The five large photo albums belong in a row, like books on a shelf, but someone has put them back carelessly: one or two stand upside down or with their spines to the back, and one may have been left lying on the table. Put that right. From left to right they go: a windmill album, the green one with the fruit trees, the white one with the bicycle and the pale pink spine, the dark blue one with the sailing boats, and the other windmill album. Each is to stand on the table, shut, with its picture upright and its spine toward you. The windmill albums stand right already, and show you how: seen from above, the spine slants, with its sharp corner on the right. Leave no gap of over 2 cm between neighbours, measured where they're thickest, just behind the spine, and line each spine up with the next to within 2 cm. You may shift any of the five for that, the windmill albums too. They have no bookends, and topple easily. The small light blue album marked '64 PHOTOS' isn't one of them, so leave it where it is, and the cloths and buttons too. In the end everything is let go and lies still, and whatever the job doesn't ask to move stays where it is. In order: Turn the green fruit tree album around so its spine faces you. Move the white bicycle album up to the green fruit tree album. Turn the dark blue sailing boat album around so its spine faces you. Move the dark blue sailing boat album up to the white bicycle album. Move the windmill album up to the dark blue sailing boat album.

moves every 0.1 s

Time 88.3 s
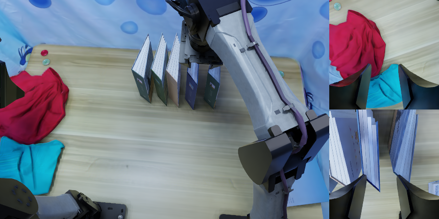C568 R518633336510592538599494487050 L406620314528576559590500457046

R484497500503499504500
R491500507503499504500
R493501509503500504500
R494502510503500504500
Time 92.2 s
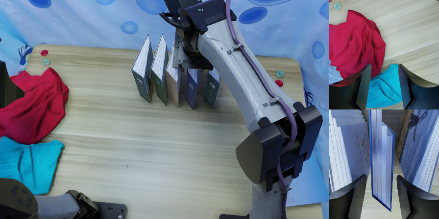C568 R514643339508592538599497487050 L406621314528576559590500457046

R501503505503499501500
R501499504503499501500
R501493504504499502490
R501493502503499501490
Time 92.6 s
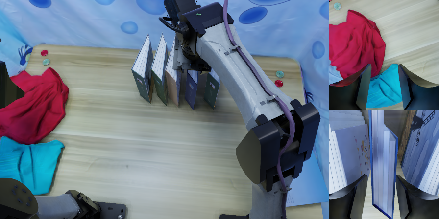C568 R514646340508592539599497487044 L406621314528576559590500457046

R502492501502499501494
R501490501503499501500
R502490501503499501500
R502490501
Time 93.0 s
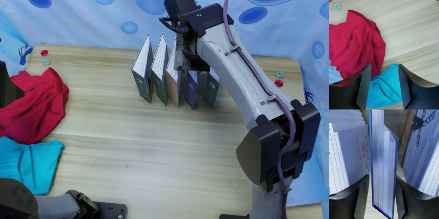C568 R514646340507592539599498487041 L406621314528576559590500457046

R502491500502499501460
R501494500501499501460
R501498500500499500473
R500498500500500500473
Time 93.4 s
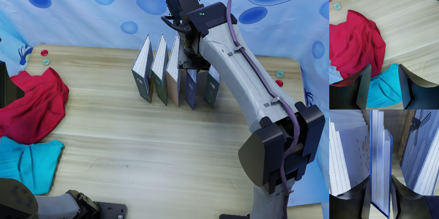C568 R515645340506591540599499487028 L406621314528576559590500457046

R500498500501500500473
R500498500
R500498500
R500498500
R500498500
R500498500
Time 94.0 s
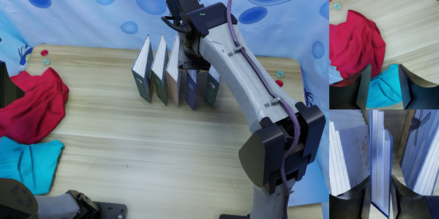C568 R515645340506591540599499487028 L406621314528576559590500457046

R500498501
R500498501
R500498501
R499498501
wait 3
R499498502
R499496502
R496495505
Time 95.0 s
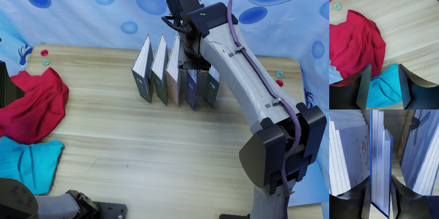C568 R515644340506591541599499487028 L406621314528576559590500457046

R493494507
R492496508
R493505506
R495517502495500497490
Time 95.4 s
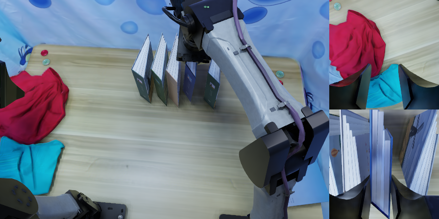C568 R514637342504589546599502487028 L406621314528576559590500457046

R496524500493500497490
R497527499493500497490
R496526500494500497490
R496526500495500497490
